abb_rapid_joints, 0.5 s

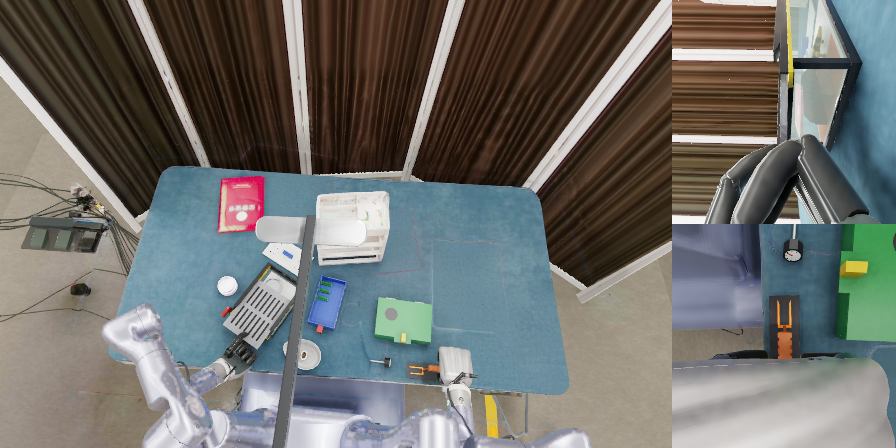R joints -4 -67 -2 -132 -68 76 -56, 201 -324 106, 1 30 -95, 100 -2 0, 30, tips -14 97 114, -32 118 142, -31 74 86, -43 74 67, -58 71 57. L joints -48 -86 31 -114 44 62 -140, 265 233 56, 100 -3 -1, -1 -1 -100, 3, tips 15 99 106, 42 102 135, 34 77 77, 47 83 63, 62 81 51. Camera 10 -39 1320, 45 3 -89, 8 -100 1
T_ROB_R: MoveAbsJ [-3.7,-66.7,-1.9,-131.6,-67.9,75.9,-56.2], vmax, fine, tool0;
T_ROB_R: g_MoveTo 29.8;
T_ROB_R: Set_thumb [-13.6,96.5,113.8];
T_ROB_R: Set_index [-31.8,118.1,141.9];
T_ROB_R: Set_middle [-31.1,74.0,86.0];
T_ROB_R: Set_ring [-42.6,74.3,67.0];
T_ROB_R: Set_little [-58.4,71.2,57.2];
T_ROB_L: MoveAbsJ [-48.5,-86.2,31.3,-114.3,44.3,62.0,-140.0], vmax, fine, tool0;
T_ROB_L: g_MoveTo 2.9;
T_ROB_L: Set_thumb [15.3,99.4,106.3];
T_ROB_L: Set_index [42.0,101.7,135.0];
T_ROB_L: Set_middle [33.7,76.9,77.0];
T_ROB_L: Set_ring [46.7,83.4,62.6];
T_ROB_L: Set_little [61.6,81.0,51.5];

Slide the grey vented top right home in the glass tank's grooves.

T_ROB_R: g_MoveTo 33.8;
T_ROB_R: Set_thumb [-13.4,96.7,113.3];
T_ROB_R: Set_index [-31.7,117.2,141.7];
T_ROB_L: MoveAbsJ [-51.2,-86.1,29.4,-113.9,41.8,60.1,-140.4], vmax, fine, tool0;
T_ROB_L: g_MoveTo 0.0;
T_ROB_L: Set_index [42.0,101.5,134.9];
